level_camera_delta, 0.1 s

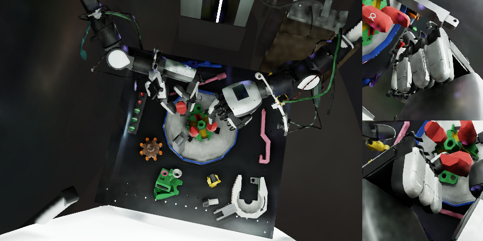R 3 1088 320, 13 75 -65, -99 5 -14, 26, tips 19 97 72, 20 46 77, 16 74 8, 35 72 0, 52 73 -14. L 137 1077 292, -35 93 10, -89 -29 -35, 90, tips 30 -127 71, 26 -12 75, 21 -72 11, 36 -69 -3, 50 -67 -14. Camera 1182, 0 97 25, 100 0 0

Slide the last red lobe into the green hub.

R533527521501483505474t500500500 L500499498500500500505t500501500
